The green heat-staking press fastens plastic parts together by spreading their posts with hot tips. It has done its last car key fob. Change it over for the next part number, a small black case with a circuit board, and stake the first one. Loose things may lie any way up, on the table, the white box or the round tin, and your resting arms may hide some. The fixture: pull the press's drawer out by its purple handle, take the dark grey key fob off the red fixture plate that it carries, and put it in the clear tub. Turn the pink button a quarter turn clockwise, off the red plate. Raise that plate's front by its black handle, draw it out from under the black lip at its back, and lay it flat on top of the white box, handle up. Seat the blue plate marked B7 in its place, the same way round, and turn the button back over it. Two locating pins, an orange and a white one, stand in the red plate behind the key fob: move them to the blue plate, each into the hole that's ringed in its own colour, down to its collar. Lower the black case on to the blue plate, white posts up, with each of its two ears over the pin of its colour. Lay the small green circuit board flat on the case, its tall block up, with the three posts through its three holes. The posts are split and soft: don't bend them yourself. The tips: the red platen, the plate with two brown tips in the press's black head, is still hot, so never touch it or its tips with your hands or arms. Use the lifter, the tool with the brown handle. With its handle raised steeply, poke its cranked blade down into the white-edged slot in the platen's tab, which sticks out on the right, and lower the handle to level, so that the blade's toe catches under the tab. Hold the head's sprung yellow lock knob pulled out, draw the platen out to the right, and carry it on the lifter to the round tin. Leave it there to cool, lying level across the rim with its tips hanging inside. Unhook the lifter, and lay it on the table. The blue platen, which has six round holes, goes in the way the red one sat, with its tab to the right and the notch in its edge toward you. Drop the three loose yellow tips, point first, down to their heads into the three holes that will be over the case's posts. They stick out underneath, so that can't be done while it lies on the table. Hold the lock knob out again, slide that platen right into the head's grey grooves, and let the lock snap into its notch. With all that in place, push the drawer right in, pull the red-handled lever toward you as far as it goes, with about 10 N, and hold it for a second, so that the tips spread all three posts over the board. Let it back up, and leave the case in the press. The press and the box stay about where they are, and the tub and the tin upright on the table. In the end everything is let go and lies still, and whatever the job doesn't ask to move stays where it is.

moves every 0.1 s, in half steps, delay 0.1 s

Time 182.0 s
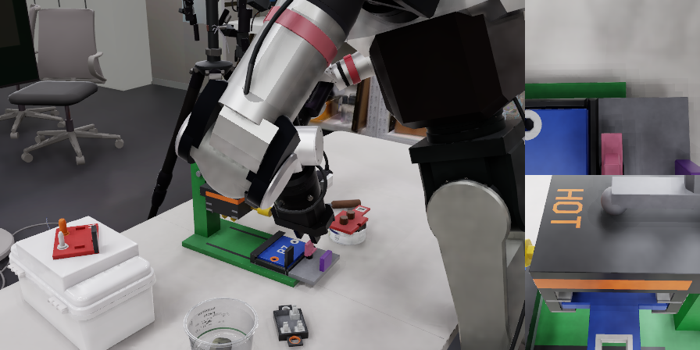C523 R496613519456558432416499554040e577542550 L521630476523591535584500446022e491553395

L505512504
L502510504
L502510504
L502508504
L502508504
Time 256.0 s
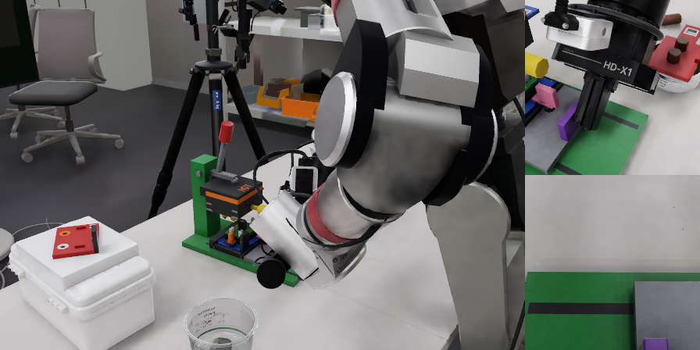C523 R510638482458564435416500554000e591563519 L516608448508542590600500491060e527531353

R491500508
R492500507
R493498505
R492498504
R492498504
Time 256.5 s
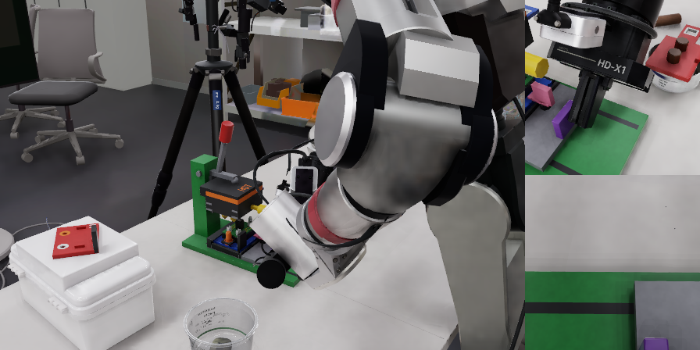C523 R509638483458564436416500554000e589563520 L516608448508542590600500491060e527531353

R492498504
R492498504
R491498505
R491498505
R493498505
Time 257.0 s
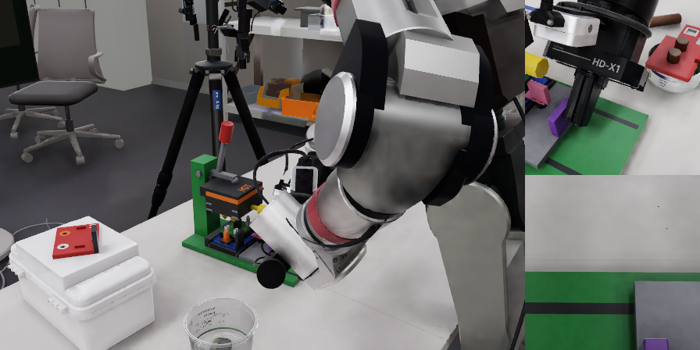C523 R508638484458564436416500554000e588562521 L516608448508542590600500491060e527531353

R493498505e494496513
R492498504e492494514
R493498505
R496498505
R496498505
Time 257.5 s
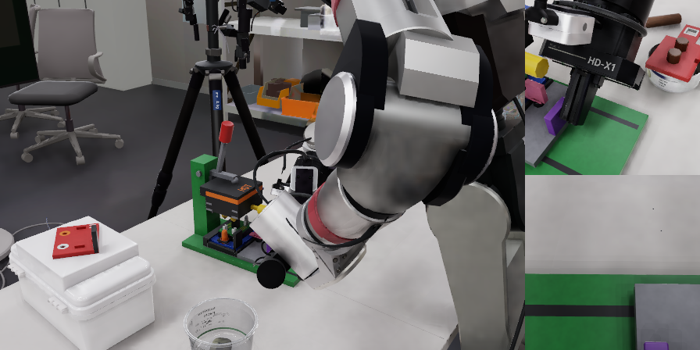C523 R507638484458564435416500554000e587562522 L516608448508542590600500491060e527531353

R496498505
R497498503
R497498503
R497500503
R497500503
R497500503
R502494507
R508488512
R527470527
R544456538
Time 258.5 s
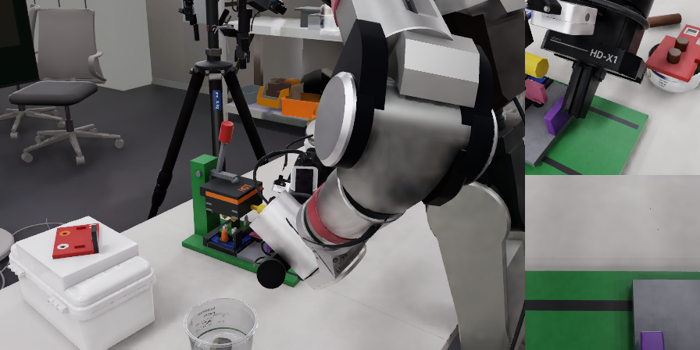C523 R509634487457564436416499555000e590561524 L516608448508542590600500491060e527531353

R534476522
R514496498
R506502492
R508502493
R508502493
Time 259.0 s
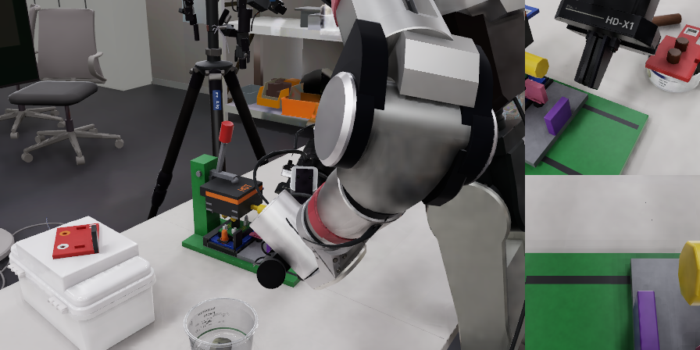C523 R512631491457564436417499555000e596560528 L516608448508542590600500491060e527531353

R506502492
R504502495
R503502497
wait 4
R497492497493510499500e509502492
R487476503471536497500e530510473
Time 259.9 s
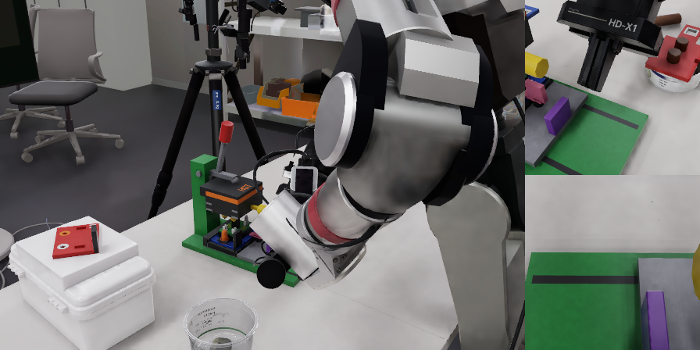C523 R513630490457563436418501557000e598560525 L516608448508542590600500491060e527531353

R477460525448568497500e551514446
R487462564437590495500e568512429
R509474597438594494500e571506424
R530488606450582495500e561498434
R531498579470554496500e539496457
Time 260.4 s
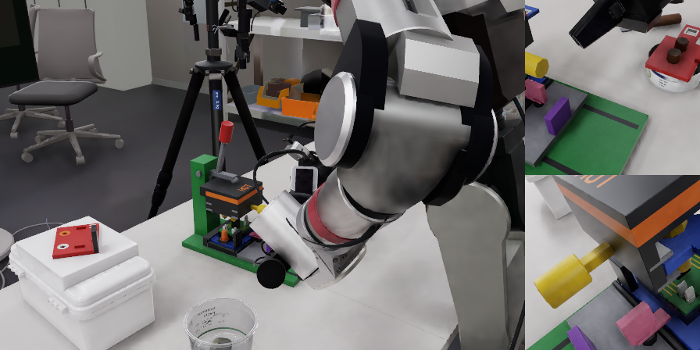C523 R512622507416535458474543587000e610562513 L516608448508542590600500491060e527531353

R518504535490522497500e517498483
R502500510
R497498503
R497498503
R497498503
hold
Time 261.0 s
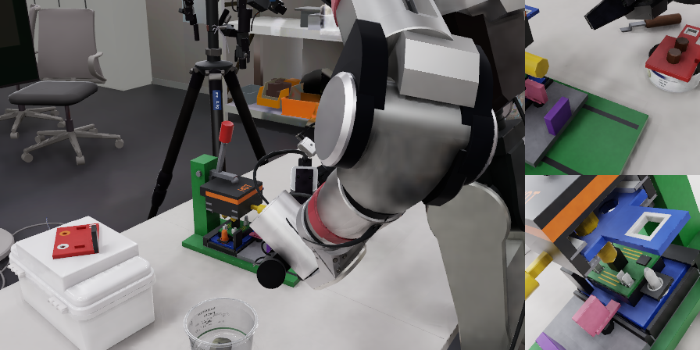C523 R515622511413534464483547587000e614562508 L516608448508542590600500491060e527533355

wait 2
L481496523505496504500e498514509
L434478583520488516500e500552536
L382446649538478526500e501594572
L355410686549470529500e496610604
L364384685551472526500e489602622
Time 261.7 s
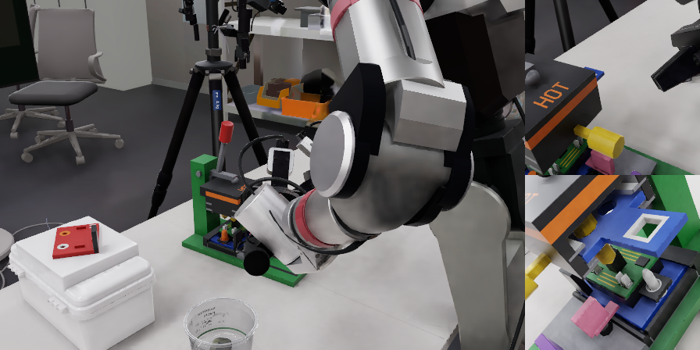C523 R514622511413534465483547587000e614562508 L495598475489520597598516508060e527545365

L397384653545478518500e488578616
L438418596529486508500e490546579
L477468538512494502500e495516532
L492496507
hold
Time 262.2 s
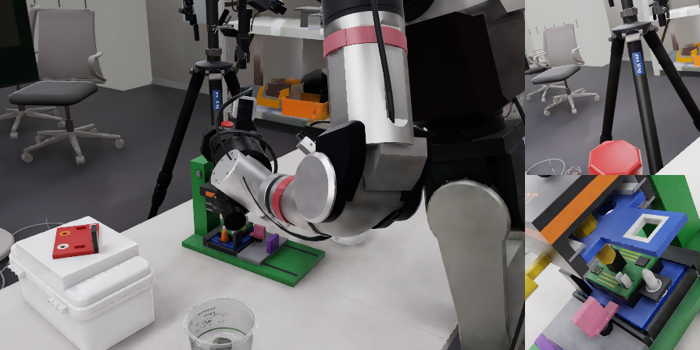C523 R514622511413534465483547587000e614562508 L480581497477496597595520523060e525559384

hold
hold
L497496513500500500480
L497494523500500500480
L497492529500500500490
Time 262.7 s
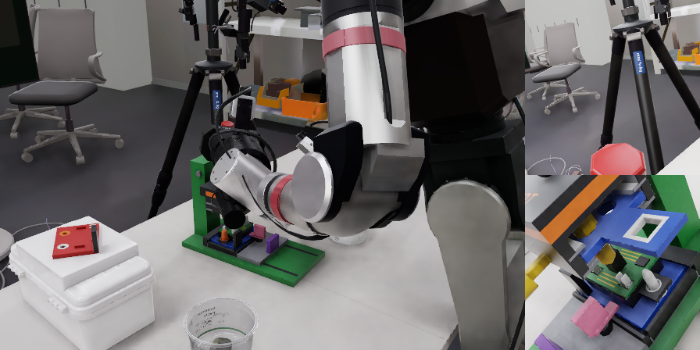C523 R514622511413534465483547587000e614562508 L480581499477497597595520523042e524559385

L497492529
L497494523
L497498516
L498500509500500500471
L500500503500500500471
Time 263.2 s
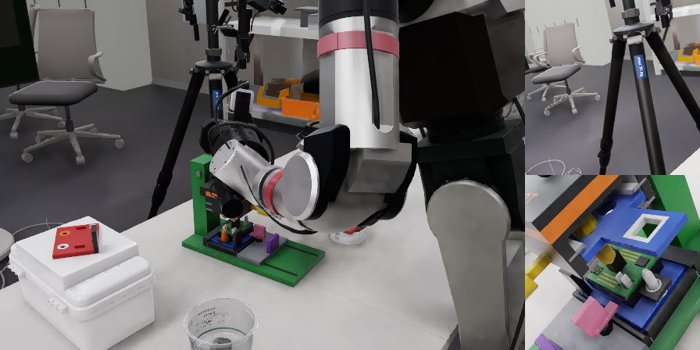C523 R514622511413534465483547587000e614562508 L479580504477497597595520523028e522560388

L500500500500500500485
L497498500500500500489
L497498500500500500489
L497500500500500500489
L504504495505500509490
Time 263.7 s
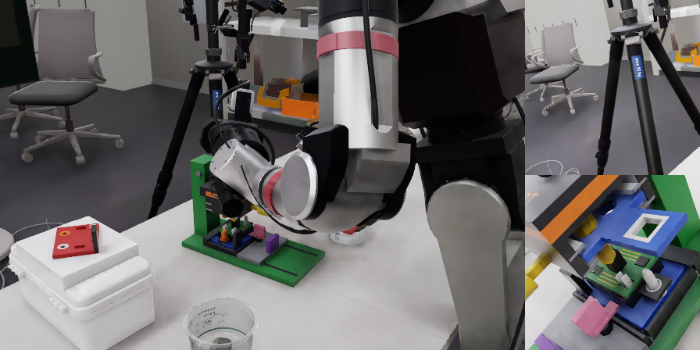C523 R514622511413534465483547587000e614562508 L479580504478497597595520522024e523561389

L512508489512500517490
L509508492507498511490
L506508492507498511490
L510510490509500515490e508504512
L510510490509500515490e502502510
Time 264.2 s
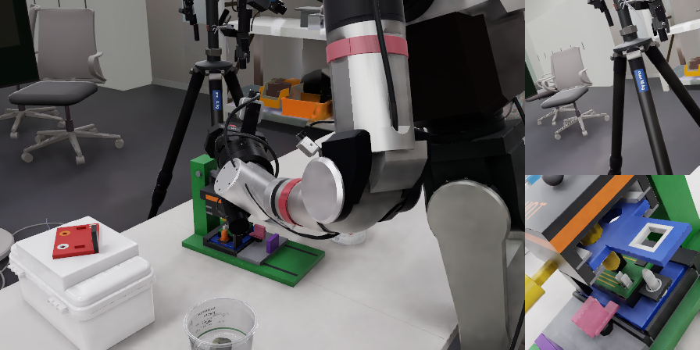C523 R514622511413534465483547587000e614562508 L482582502479486597592530525024e528562392

L509510492508500512490
L509510492508500512490
L508508493507500511490
L504506495505500507490
L504506495505500507490e483500499
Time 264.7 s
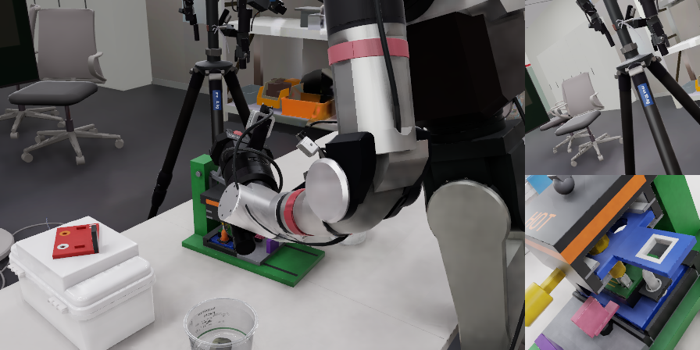C523 R514622511413534465483547587000e614562508 L485584500481478596589538527024e529563396

L507508495505500509490e478500498
L507508495505500509490
L504506495505500507490
L503504497
L503504497502500504490
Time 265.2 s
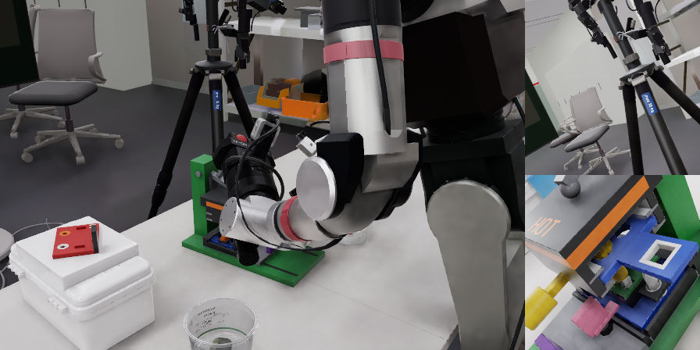C523 R514622511413534465483547587000e614562508 L486585500482472594586542529024e527563397

L504506495503500505490
L504506495505500507490e486502504
L503506497e486500502
L503506497
L504506495
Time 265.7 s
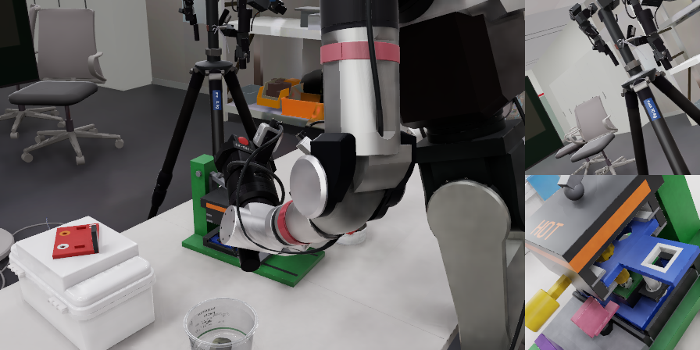C523 R514622511413534465483547587000e614562508 L487586499483469594584545530024e525563398

L505508497
L507510495
L508512493
L508512493
L508512493
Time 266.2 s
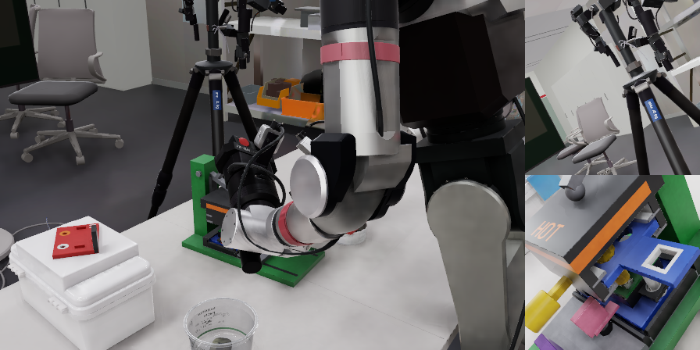C523 R514622511413534465483547587000e614562508 L487586499483468593584544531024e525564399

L507512495
L507512495
L507512495
L507512495
L507512495
L507512495
L507512495
L507512495
L507512495
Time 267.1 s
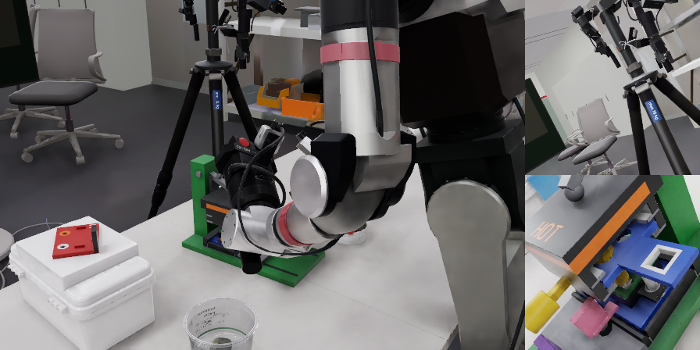C523 R514622511413534465483547587000e614562508 L487586499483468593584544531024e525564399

L507512495
L507512495
L507512495
L507512495
L507512495
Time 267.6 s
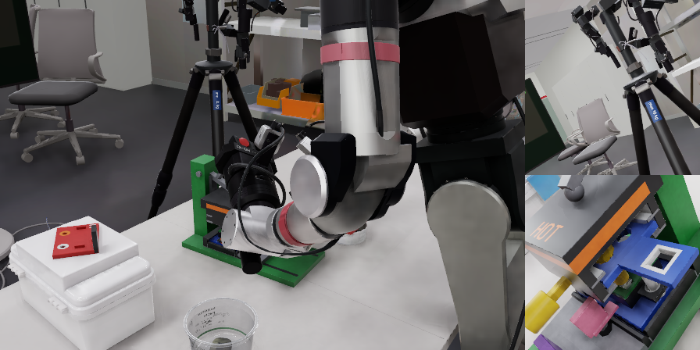C523 R514622511413534465483547587000e614562508 L487586499483468593584544531024e525564399

L507512495
L507512495
L507512495
L507512495
L500502500495500496490
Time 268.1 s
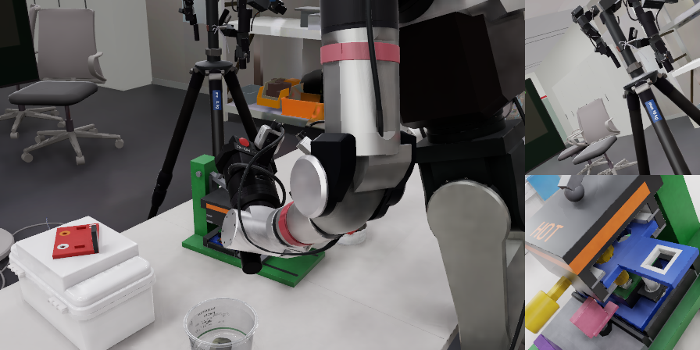C523 R514622511413534465483547587000e614562508 L487586499483468593584544531024e525563398

L493492505494500495490
L488486508488502486490
L483482512485500480490
L480482512483500476490
L479482514482500475490
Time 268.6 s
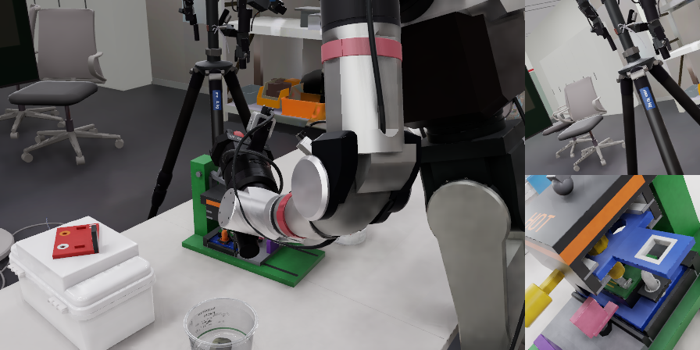C523 R514622511413534465483547587000e614562508 L483582501480480596590534526025e524562392

L481486511482500478490
L484490510485500480490
L489494507490500487490
L492496504492500491490
L496500502497500495515
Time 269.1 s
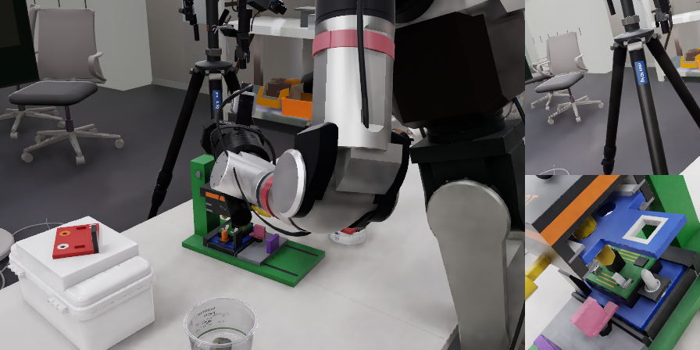C523 R514622511413534465483547587000e614562508 L480580504477495597595521523025e519560387

L499500502498500499515e506502502
L500500500500500500510
hold
hold
hold
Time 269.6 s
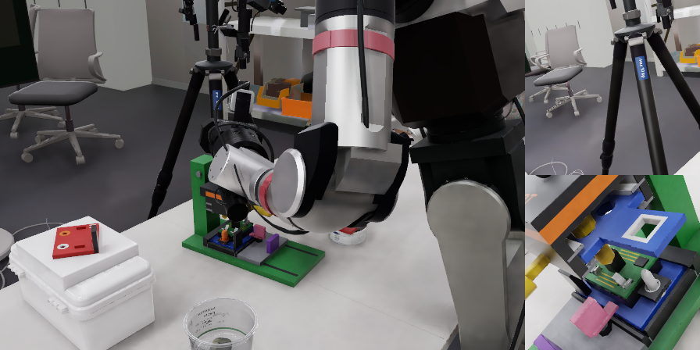C523 R514622511413534465483547587000e614562508 L479580504477496597595522523038e519560386

L506496492
L508492486
L506494489
L503496490
L504494488
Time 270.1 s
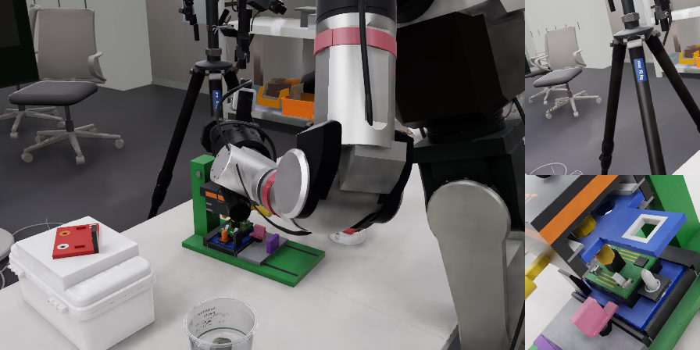C523 R514622511413534465483547587000e614562508 L480578501477496597595521523038e520559384

L503494487
L503494487
L502494488
L502496491
L502496491
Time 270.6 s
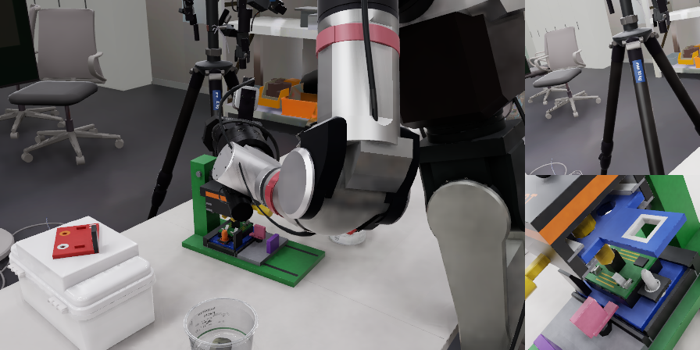C523 R514622511413534465483547587000e614562508 L481577499477496597595521523038e521557381

L500496490
L499496492
L501496493
L501496493
L501496493
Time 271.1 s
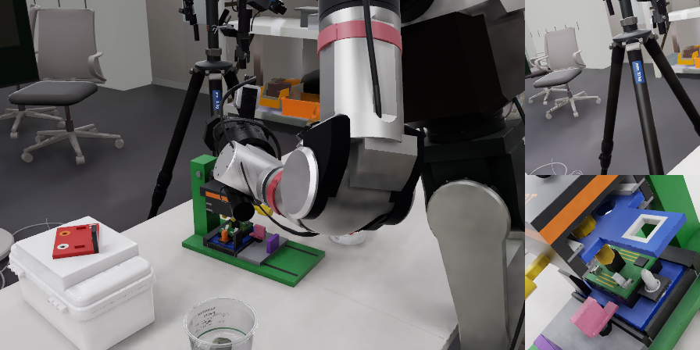C523 R514622511413534465483547587000e614562508 L482576497477496597595521523038e522556380

L501496493
L501496493
L499498492
L499498492
L502496491
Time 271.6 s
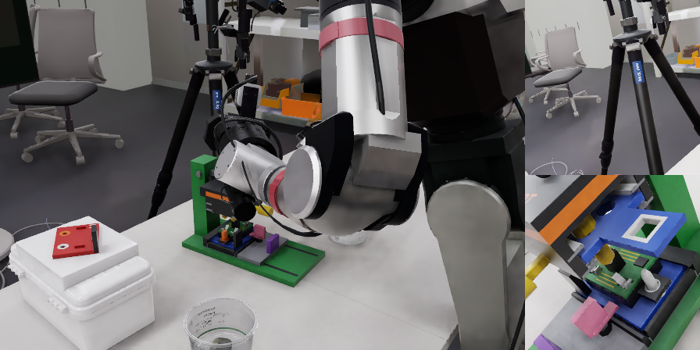C523 R514622511413534465483547587000e614562508 L482575495477496597595521523038e522556378

L501496496
hold
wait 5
R500500500500500500540
R500500500500500500540
R500500500500500500539
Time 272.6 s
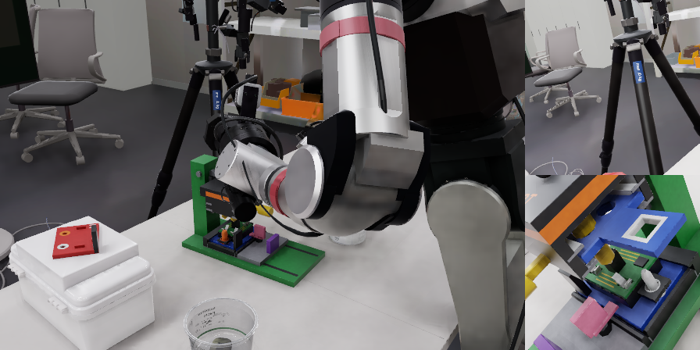C523 R514622511413534465483547587031e614562508 L483575494477496597595521523038e523555377

R500500500500500500519
R500500500500500500506
hold
hold
hold
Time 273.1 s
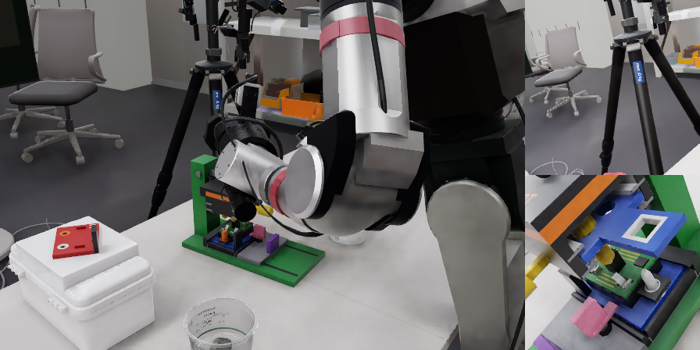C523 R514622511413534465483547587050e614562508 L483575494477496597595521523038e523555377

hold
hold
hold
hold
hold
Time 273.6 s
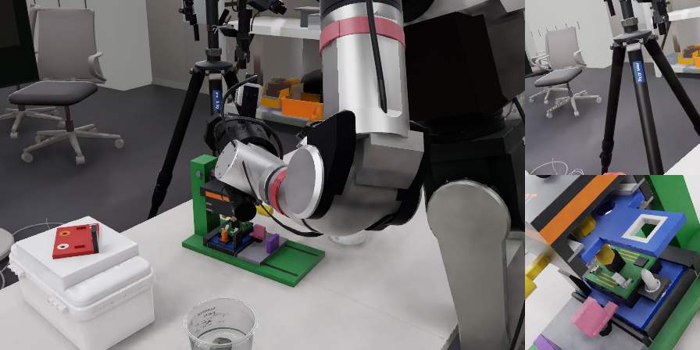C523 R514622511413534465483547587050e614562508 L483575494477496597595521523038e523555377

hold
hold
hold
hold
hold
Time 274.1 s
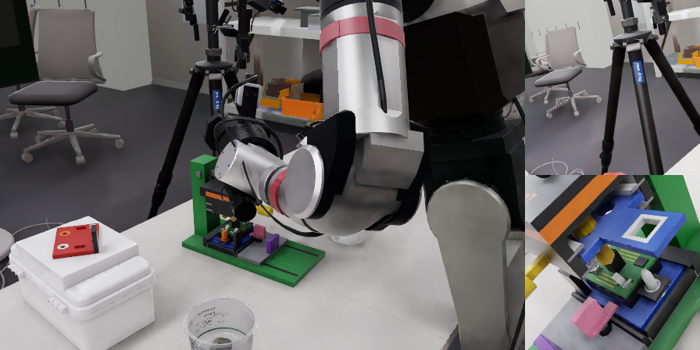C523 R514622511413534465483547587050e614562508 L483575494477496597595521523038e523555377

done
